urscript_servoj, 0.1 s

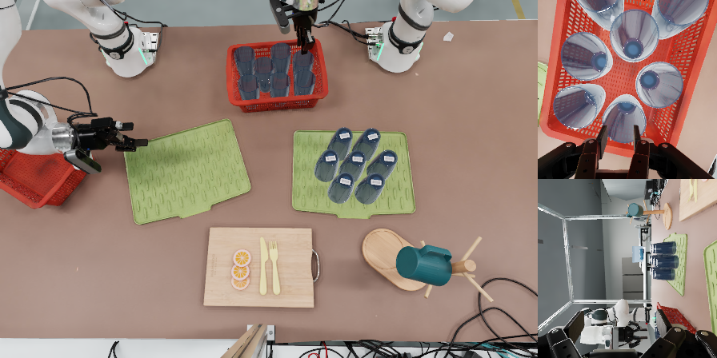R joints 5 17 -15 -134 84 79 -61, 462 -316 262, -2 100 4, -1 4 -100, 90. L joints -45 -22 -34 -153 -14 133 6, 96 147 187, 2 2 -100, -95 -30 -2, 37. Camera 891 64 1040, -35 -3 -93, 0 100 -3
servoj([0.0799, 0.3032, -0.2614, -2.3327, 1.4683, 1.3807, -1.0726]) # right
rq_move(0) # right
servoj([-0.7771, -0.3866, -0.5881, -2.6701, -0.2406, 2.3160, 0.1051]) # left
rq_move(151) # left

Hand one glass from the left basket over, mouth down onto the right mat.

rq_move(2) # right
servoj([-0.8193, -0.4253, -0.5887, -2.6830, -0.2860, 2.2957, 0.1226]) # left
rq_move(153) # left
